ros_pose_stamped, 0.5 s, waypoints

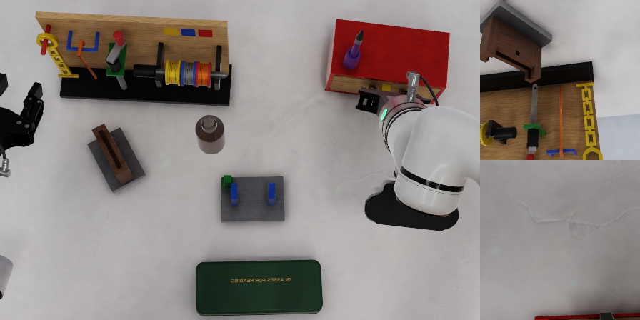R 493 -147 53, 53 -4 -85, 8 100 0, 34. L 423 298 173, 87 -17 -46, 19 98 0, 35. Camera 157 26 916, 26 2 -96, 7 -100 0
right_pose: {position: {x: 0.4929, y: -0.1471, z: 0.0531}, orientation: {x: 0.038, y: 0.961, z: -0.010, w: 0.275}}
right_gripper: {position: 0.0336}
left_pose: {position: {x: 0.4227, y: 0.2981, z: 0.1732}, orientation: {x: 0.081, y: 0.851, z: -0.051, w: 0.517}}
left_gripper: {position: 0.0355}

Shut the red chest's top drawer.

right_pose: {position: {x: 0.4948, y: -0.1451, z: 0.0541}, orientation: {x: 0.038, y: 0.961, z: -0.007, w: 0.275}}
left_pose: {position: {x: 0.4225, y: 0.2979, z: 0.1732}, orientation: {x: 0.081, y: 0.851, z: -0.051, w: 0.516}}
left_gripper: {position: 0.0362}
